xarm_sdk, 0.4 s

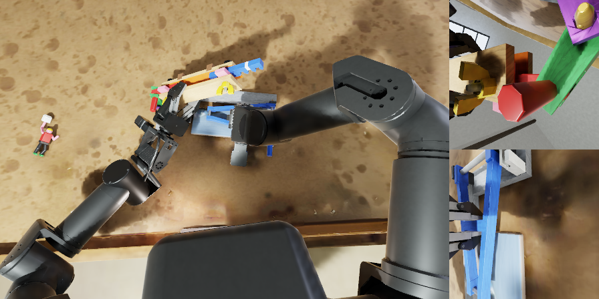R 509 -100 47, 50 -9 -86, 21 98 3, 16. L 531 51 200, 75 -60 26, 12 53 84, 56. Camera 146 -2 848, 30 -4 -95, -11 -99 0
right.set_servo_cartesian([509.4, -99.8, 47.4, 178.3, 30.4, 167.0])
right.set_gripper_position(130)
left.set_servo_cartesian([530.6, 51.1, 199.6, 72.5, 28.1, 43.0])
left.set_gripper_position(446)

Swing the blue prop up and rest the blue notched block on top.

right.set_servo_cartesian([507.3, -104.1, 67.0, 163.8, 29.3, 159.7])
right.set_gripper_position(109)
left.set_servo_cartesian([530.4, 51.0, 199.3, 72.6, 28.0, 43.0])
left.set_gripper_position(331)
